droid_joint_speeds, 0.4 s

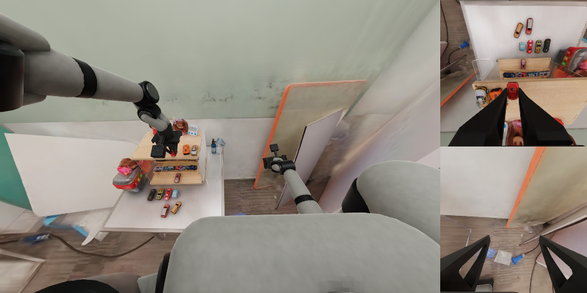R joints 7 15 1 -97 0 41 0, 580 -292 64, 72 -15 -68, 0 -98 22, 89. L joints -96 42 -106 -72 -46 -59 -17, 446 260 302, -1 0 -100, 3 100 -1, 20. Torso joints 650. Base. Camera 67 61 693, 72 -1 -69, -2 -100 0

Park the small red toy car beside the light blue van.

[0.00, 0.00, 0.00, 0.00, 0.00, 0.00, 0.00, 0.01, -0.18, 0.47, -0.44, -0.88, -0.04, 0.62, -0.12, 0.84, 0.000, 0.000, 0.000, 0.005]
